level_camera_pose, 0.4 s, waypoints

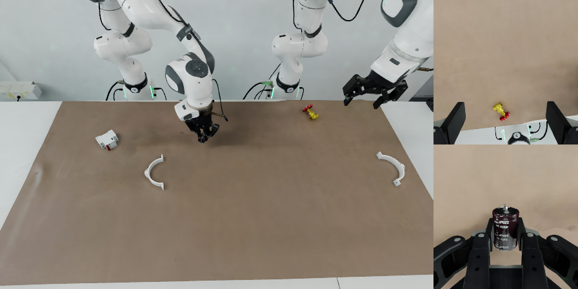R -38 807 612, 3 100 -1, -94 4 34, 30. L 446 527 527, -4 100 9, -99 -5 9, 88. Camera 885, 2 82 58, 100 -2 0
R491702403503600499406504534030 L611632382496600509401495509088

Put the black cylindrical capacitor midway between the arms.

R506708379500600500407500537000
